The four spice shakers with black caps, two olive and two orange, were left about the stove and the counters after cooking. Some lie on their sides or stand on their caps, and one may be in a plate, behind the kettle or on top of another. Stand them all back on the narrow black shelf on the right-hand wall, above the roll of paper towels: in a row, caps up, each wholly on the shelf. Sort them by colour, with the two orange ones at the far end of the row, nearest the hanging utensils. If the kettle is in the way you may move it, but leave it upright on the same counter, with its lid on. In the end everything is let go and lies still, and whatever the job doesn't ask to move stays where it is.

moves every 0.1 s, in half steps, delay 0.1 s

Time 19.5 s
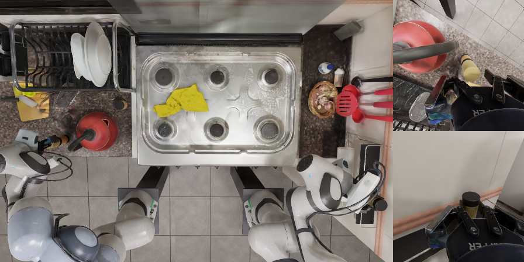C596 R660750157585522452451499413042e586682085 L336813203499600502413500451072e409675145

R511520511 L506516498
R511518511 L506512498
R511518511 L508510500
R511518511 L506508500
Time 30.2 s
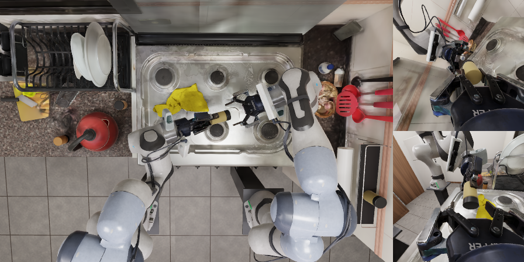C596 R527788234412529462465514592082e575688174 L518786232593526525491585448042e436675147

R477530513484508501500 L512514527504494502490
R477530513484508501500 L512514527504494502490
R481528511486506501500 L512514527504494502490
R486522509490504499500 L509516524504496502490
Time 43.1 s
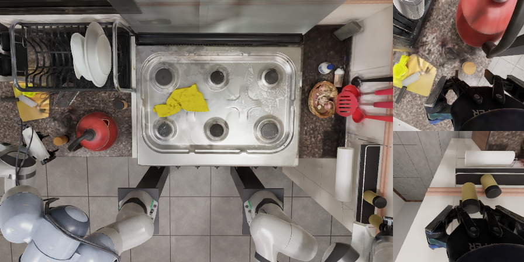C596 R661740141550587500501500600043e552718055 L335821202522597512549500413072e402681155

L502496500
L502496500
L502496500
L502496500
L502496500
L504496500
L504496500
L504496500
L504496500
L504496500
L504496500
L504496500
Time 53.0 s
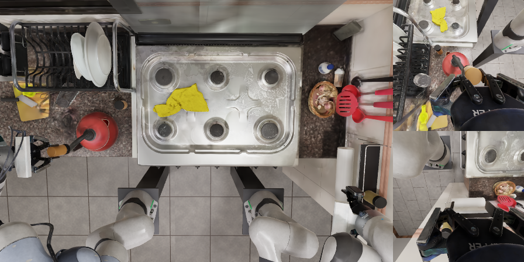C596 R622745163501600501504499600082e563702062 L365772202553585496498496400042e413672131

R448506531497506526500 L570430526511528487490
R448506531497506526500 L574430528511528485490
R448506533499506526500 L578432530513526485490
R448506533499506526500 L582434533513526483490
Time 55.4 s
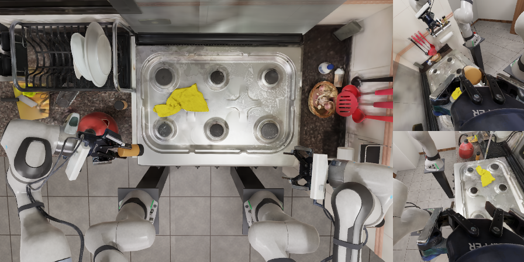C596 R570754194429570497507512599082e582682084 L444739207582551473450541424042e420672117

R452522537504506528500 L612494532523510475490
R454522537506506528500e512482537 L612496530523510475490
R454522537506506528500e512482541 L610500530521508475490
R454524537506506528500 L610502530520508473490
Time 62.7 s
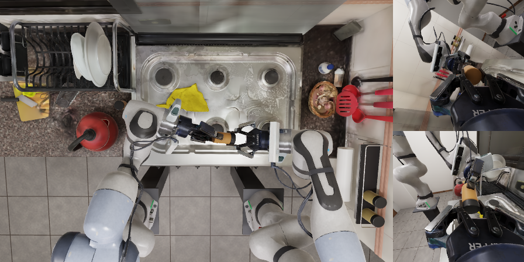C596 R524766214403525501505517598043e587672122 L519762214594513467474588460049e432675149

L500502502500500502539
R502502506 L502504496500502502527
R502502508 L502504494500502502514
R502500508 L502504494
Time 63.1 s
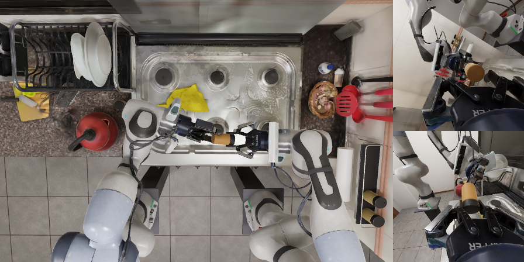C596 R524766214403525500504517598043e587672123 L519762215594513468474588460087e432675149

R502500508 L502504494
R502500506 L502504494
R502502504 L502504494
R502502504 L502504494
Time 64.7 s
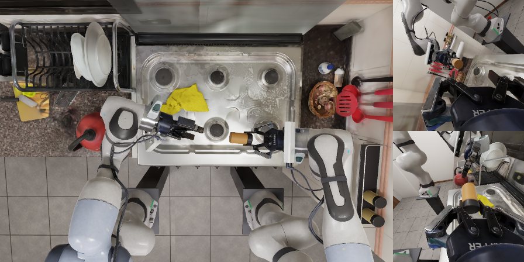C596 R544765214410544498505514599043e588673114 L498761218590530468459583463088e427673142

R574446462504504468490 L400484496507494526500
R574450460504502466490 L401486494507492526500
R572454460502502466490 L403490491507492526500
R570454460502502466490 L403490487507492526500
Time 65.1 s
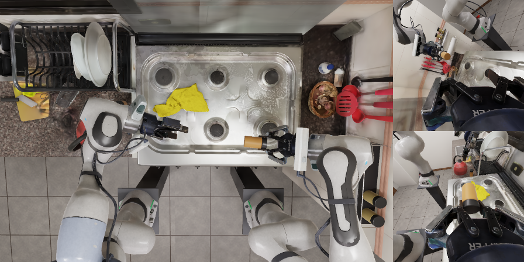C596 R557760210420559499507511599043e588675102 L483760219585545472447578465088e424672133

R572456458502502466490 L401490486507492526500
R570458458502502466490 L403490485505492524500
R572458456502502466490 L403490483507492524500
R572460456502502466490 L403492483507492524500
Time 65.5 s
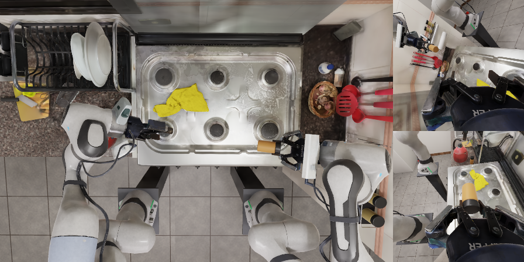C596 R569756207432573499508508599043e585677095 L468758218578558476437570466088e422671125

R572460456502502466490 L405494483507492526500
R572460456502502464490 L405492481507492526500
R571462454502502464490 L405492481507492526500
R570462454502502464490 L405492481507492524500
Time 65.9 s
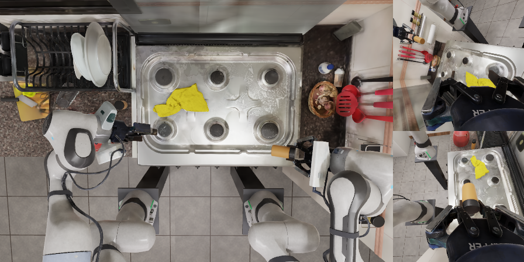C596 R581752203447585499507505600043e582679090 L453757217568571481428561467088e422672117

R571464454502502464490 L405494481507490524500
R571464454502502464490 L405494481507490524500
R571464454502502464490 L407496481509492524500
R571466454502502464490 L407496479509492524500
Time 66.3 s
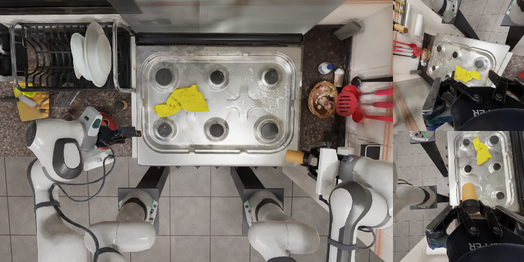C596 R593748199463593499506503600043e579681086 L438756216558581488421551466088e423673111

R573466454502502462490 L407496479509492524500
R571468454502500464490 L409496477507492524500
R571470452502500464490 L409496477509492524500
R573470452502500464490 L407498477509492524500
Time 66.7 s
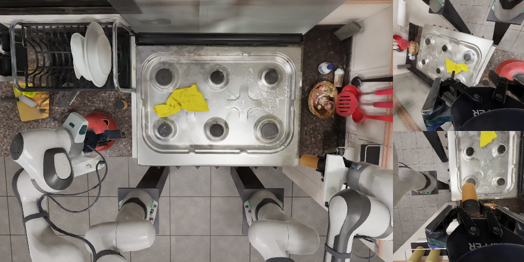C596 R605745195481598500506502600043e576682083 L423755215545589494415541466088e424674105

R573472452502498464490 L409498477509492524500
R573472452502496462490 L408500475509492524500
R575474454502496462490 L408500475509492524500
R576474456502494462490 L410500475509492522500
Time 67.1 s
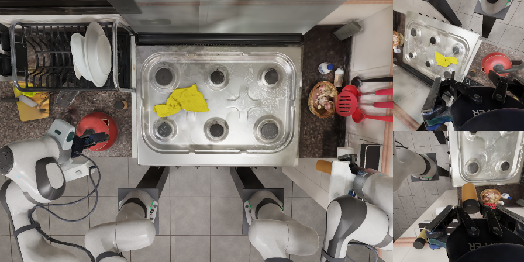C596 R618741190500600498506502600043e573684081 L408754214532595501412530464087e426675101

R578478460502494462490 L408500473509492522500
R580480461504494462490 L408502473511492523500
R578486464504494462490 L408502473511492523500
R578492462504494462490e446528469 L410504473511492523500
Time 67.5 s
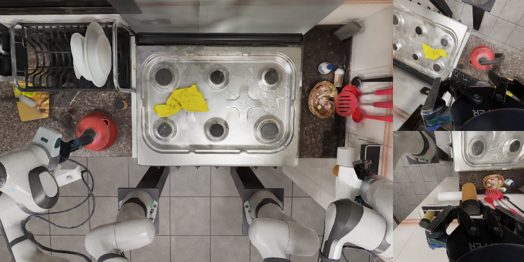C596 R631738187518598498505501600043e570685079 L393752213518598509410520460087e429676097

R576496462502494460490e444530469 L410504473511494521500
R576498460502494460490 L410504473509494522500
R572502464502494464490 L412504473509496522500
R564504466502492470490 L418506475509496520500
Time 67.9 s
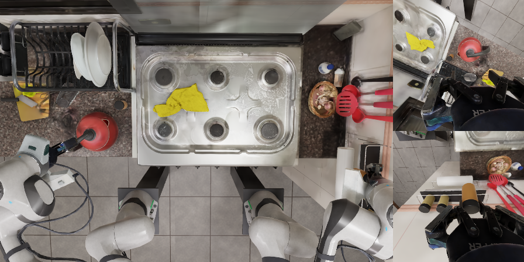C596 R644737184536593498504501600043e566686079 L379751211504599515411510456087e431678094

R554506471503494474490 L430506474509498518500
R545506473501494480490 L443508475507500514500
R535506476501494484490 L457510476505502510500
R529506478501494488490 L467510478502504508500
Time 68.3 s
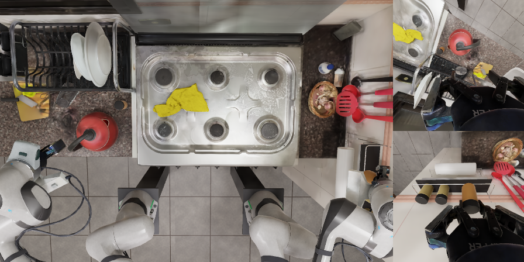C596 R652738182546589498503501600043e564687078 L369750210494598521412505453087e433678093

R525506481504496492490 L471510480500504506500
R521506481504496494490 L475510479500504506500
R519506483502496496490 L477512479500504506500
R517506483502496496490 L479512479500504504500
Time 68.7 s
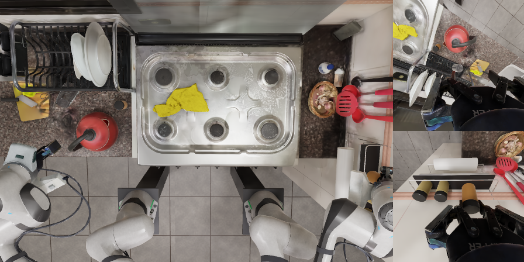C596 R656739181548588499502500600043e564687078 L365750209490597522412502452087e434678092

R519506485 L479512479500504504500
R519506487 L479512479500504504500
R515506487 L485512479
R509504487 L491512480
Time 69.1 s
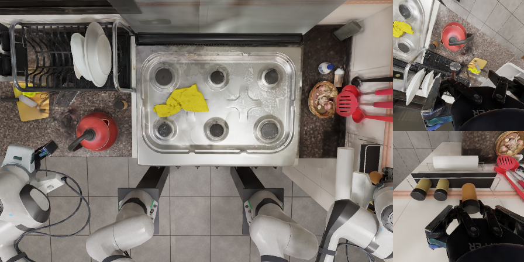C596 R658739181548588500502500600043e564687078 L362750209487596524413500451087e434679092

R507504490 L495512480498506500500
R505504490 L497512482498506500500
R505504490 L497514482498506500500
R505504490 L497514480496506498500
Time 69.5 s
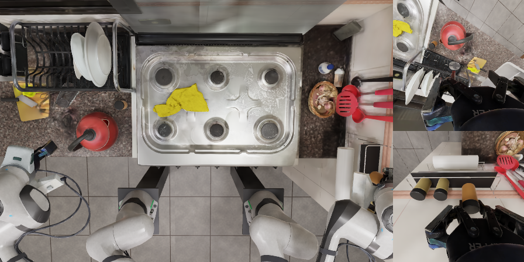C596 R658739181548588500501500600043e564687078 L362750209487596524412500452087e435679092

R503502490 L499512484
R502500492 L499506488
R498498494 L502502494
R496496498 L502500496
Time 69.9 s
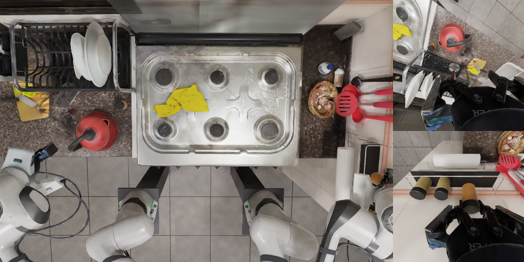C596 R659740180549587499501500600043e563687078 L361751207488596523411500454087e435679092

R494496498
R494496498
R496496496
R496498496
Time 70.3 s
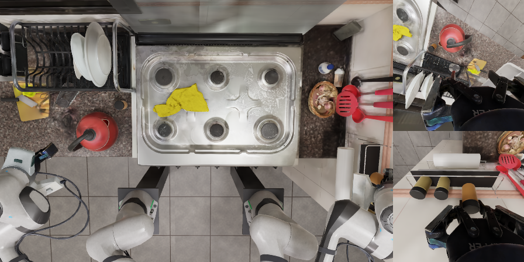C596 R659740180549587500500500600043e562687078 L361751207488597523411500454087e435679091

R498500496
hold
hold
hold
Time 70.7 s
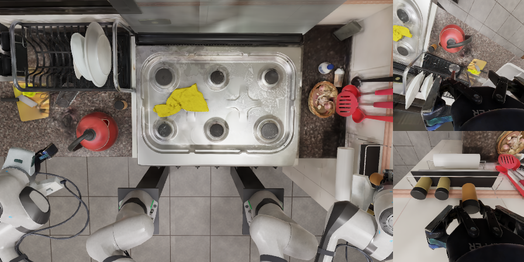C596 R659740179549587500500500600043e562688077 L361751207488597523411500454087e435679091

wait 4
R504510500
R508522500500500498490
R510534499
R510542501
R510544503502502498490
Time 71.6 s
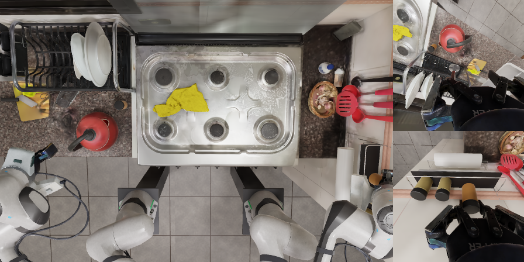C596 R659743178550587499499501600043e562688077 L361751207488597523411500454087e435679091

R508542506
R506530508
R506526508504504500490
R508524508504504500490
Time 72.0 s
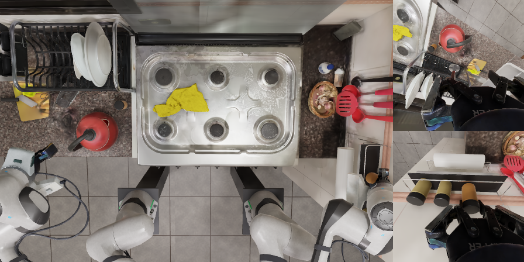C596 R659748178551586499499502600043e561688078 L361751207488597523411500454087e435679091

R509522510506504500490
R509522510506504500490
R507524510504504500490
R506520508504506500490
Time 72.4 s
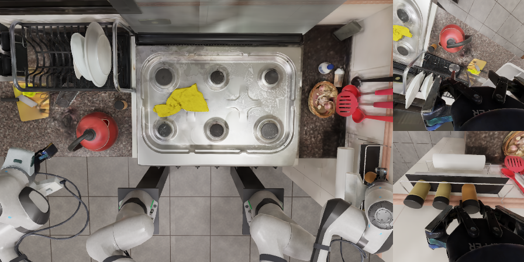C596 R660750178551586499498502600043e561688078 L361751207488597523411500454087e435679091

R507518510504506500490
R509516510504506500490
R509514510504504500490
R509512510504504500490
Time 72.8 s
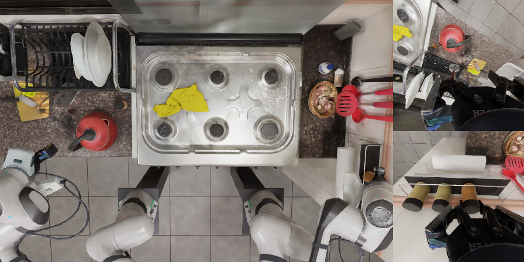C596 R659752178551586499498502600043e561688078 L361751207488597523411500454087e435679091

R509508510504504500490
R509506510504506502490
R509506510504506502490
R509506510504506502490
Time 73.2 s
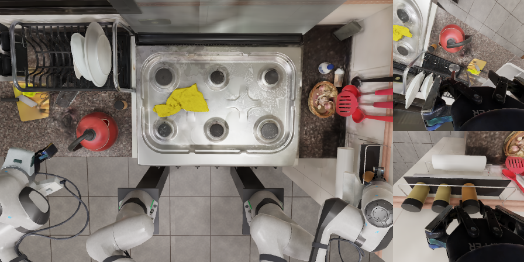C596 R659752178551586499499501600043e561688078 L361751207488597523411500454087e435679091

R509506510504504500515
R506506508502502500515
R504506506500502500515
R502504504498500500509
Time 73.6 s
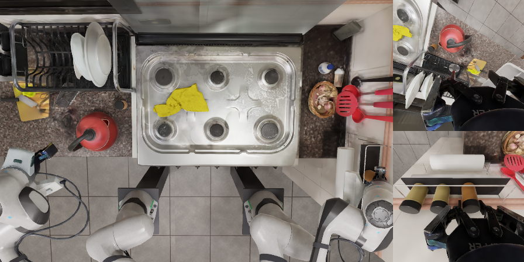C596 R660753179551586501500499600058e561688078 L361751207488597523411500454087e435679091

R502502502
hold
hold
R500496502
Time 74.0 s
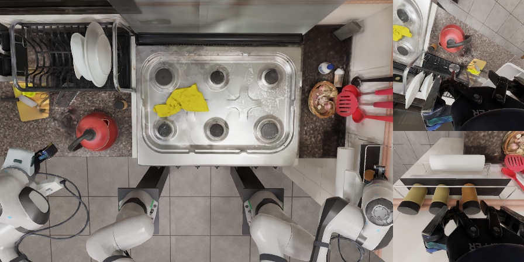C596 R660753179551586500500500600058e562687079 L361751207488597523411500454087e435679091

R500496502
hold
hold
hold
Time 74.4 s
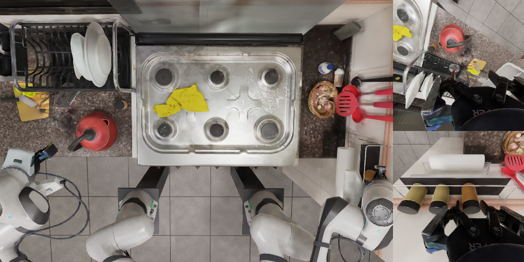C596 R661753179551586500500500600058e562687079 L361751207488597523411500454087e435679091

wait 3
R472486506498498502500
R446472509498496502500
R421458513498494504500
R426464508500496506500
R414474505502492508514
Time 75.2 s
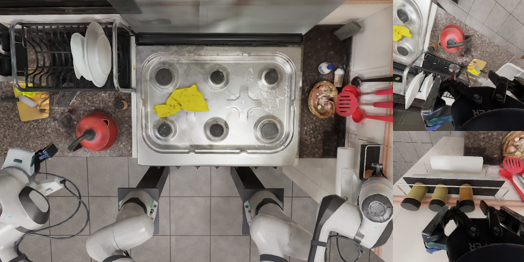C596 R655749182552585498498504600058e562687078 L361751207488597522411500454087e435679092

R402488502503490510514
R388496502503486512513
R402500500503486510500
R400506498503484510500
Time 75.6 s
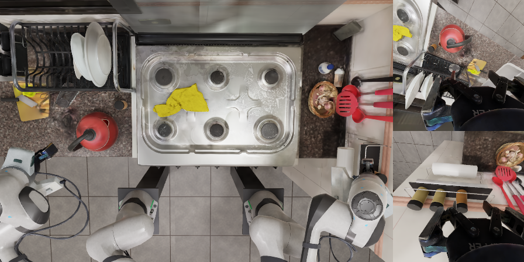C596 R644746185551586499493505600072e563689076 L361751207488597523411500454087e435679092

R396514498503484512500
R386516498501482514500
R403514493501484512500
R403516493501484510500
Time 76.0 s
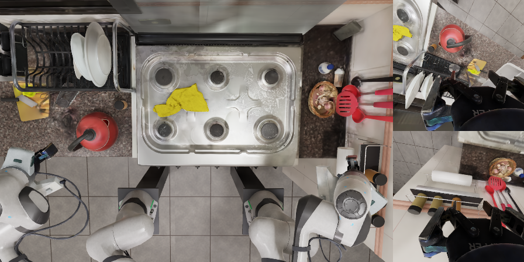C596 R632747188548588501486506599072e564691073 L361751207488597523411500454087e435679092

R400520496501482512500
R390522498501482512500
R407520493501484510500
R407520493501484510500
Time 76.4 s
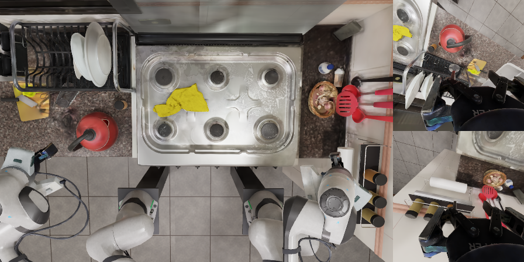C596 R620749191546589503477508597072e567692071 L361751207488597523411500454087e435679092

R403524493503486512500
R394526496501484512500
R411522491503488510500
R411522491503488510500
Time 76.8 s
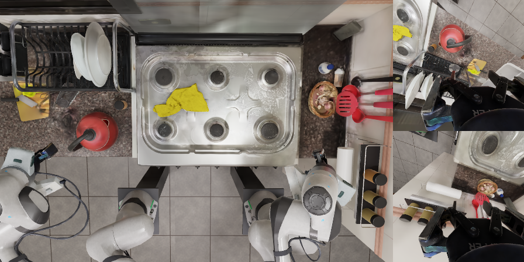C596 R607751194543590506469509595072e570692070 L361751207488597523411500454087e435679092

R407524491501486510500
R399528494501484512500
R415524493501488510500
R416526495501488510500
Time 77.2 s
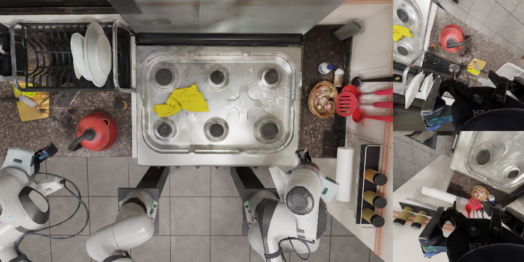C596 R595753196541591509461508592072e573692070 L361751207488597523411500454087e435679092

R412528499499488512500
R402532504499486512500
R418530505499490510500
R416532509497488510500
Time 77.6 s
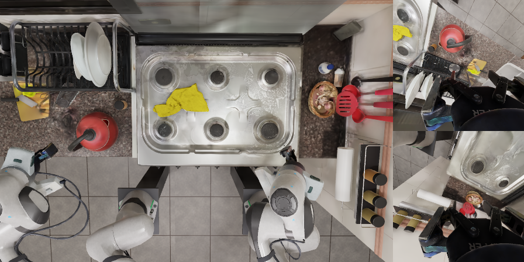C596 R584755197539591512454508588072e575692071 L361751207488597523411500454087e435679092

R412534511497488512500
R403536516497486512500
R417530513497490510500
R415528513497488510500
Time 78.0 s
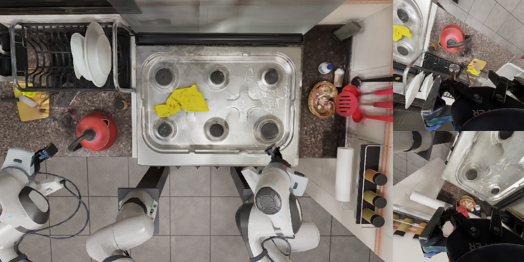C596 R573759200536592514447508584072e577689074 L361751207488597523411500454087e435679092

R409526515497488510500
R401528516497486512500
R417524513495490510500
R415524513495490510500
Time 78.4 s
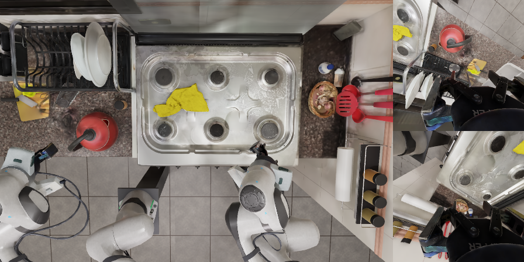C596 R561763202534593517440507580072e578685079 L361751207488597523411500454087e435679092

R411526515495488510500
R401528516495488512500
R416524511495490510500
R416526511495490510500
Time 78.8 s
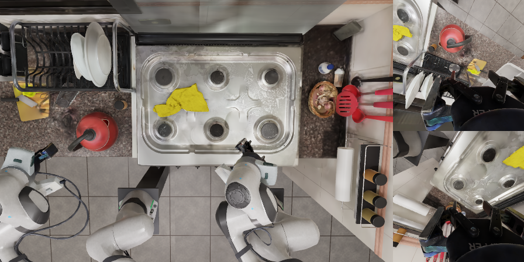C596 R549766205531593518434507574072e577681085 L361751207488597523411500454087e435679092

R413526513497490510500e481478545
R403528516497488510500e477476551
R420524511496492508500
R421524513494490508500
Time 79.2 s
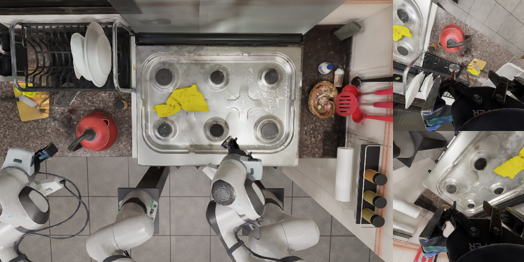C596 R537769208528594521428506569072e575678092 L361751207488597523411500454087e435679092

R417524515495490510500
R407528517495488510500
R422524510495492510500
R418526511494490508500
